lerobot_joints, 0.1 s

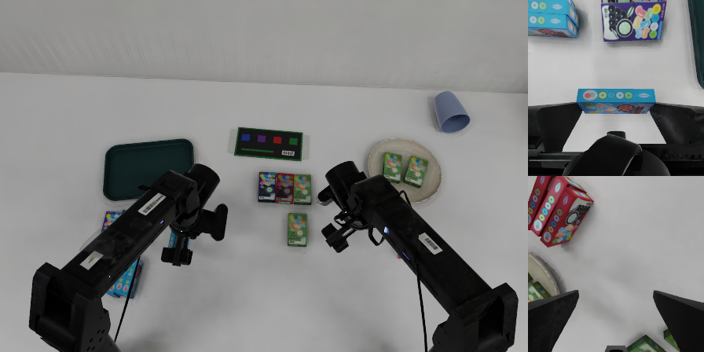R joints 26 102 85 -67 18 -11, 340 -200 71, 19 -22 -96, -56 77 -29, 87. L joints -24 100 80 -70 -12 69, 301 209 58, 3 19 -98, 100 -4 2, 81. Camera 18 18 883, 48 1 -88, 4 -100 1
{"right_j1.pos": 26.1, "right_j2.pos": 101.6, "right_j3.pos": 84.9, "right_j4.pos": -66.7, "right_j5.pos": 17.9, "right_j6.pos": -11.0, "right_grip.pos": 99, "left_j1.pos": -23.7, "left_j2.pos": 100.1, "left_j3.pos": 79.6, "left_j4.pos": -70.3, "left_j5.pos": -11.6, "left_j6.pos": 68.5, "left_grip.pos": 92}

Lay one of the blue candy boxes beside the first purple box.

{"right_j1.pos": 24.2, "right_j2.pos": 102.9, "right_j3.pos": 86.5, "right_j4.pos": -72.5, "right_j5.pos": 21.0, "right_j6.pos": -19.8, "right_grip.pos": 100, "left_j1.pos": -20.8, "left_j2.pos": 105.0, "left_j3.pos": 86.4, "left_j4.pos": -68.1, "left_j5.pos": -1.3, "left_j6.pos": 71.7, "left_grip.pos": 86}
